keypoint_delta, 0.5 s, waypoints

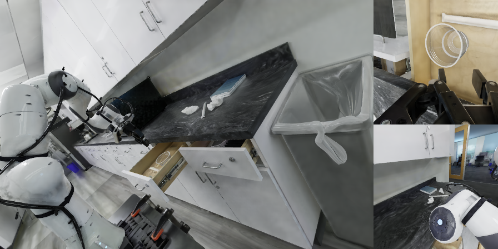R -469 297 977, 41 84 -35, -59 54 60, 41. Camera 324, -19 31 93, 85 53 0

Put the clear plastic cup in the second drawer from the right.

R500503504491502495496498488
